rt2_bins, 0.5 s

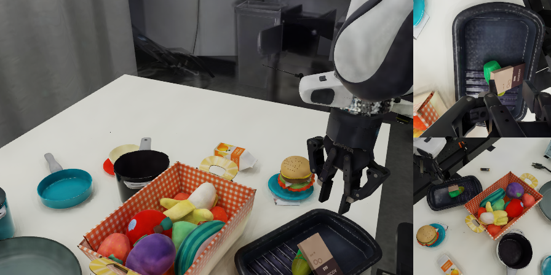R 311 -171 130, 3 11 -99, -87 50 3, 36. Camera 298 379 556, 35 -78 -52, -91 -40 0

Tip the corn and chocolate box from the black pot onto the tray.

0 114 130 107 116 135 127 150
